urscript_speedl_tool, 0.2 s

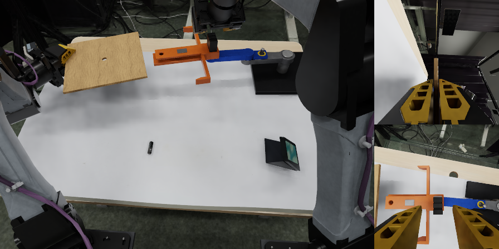R 53 383 565, -10 86 51, 99 2 15, 50. L -326 459 575, 61 2 79, -3 -100 5, 6. Camera 556, -2 81 58, 100 3 0

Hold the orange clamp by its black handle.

speedl(in_tool([0.000, 0.000, 0.000, 0.00, 0.00, 0.00]), a=5) # right
rq_move(117) # right
speedl(in_tool([0.000, 0.000, 0.005, -0.02, 0.00, 0.02]), a=5) # left
rq_move(255) # left
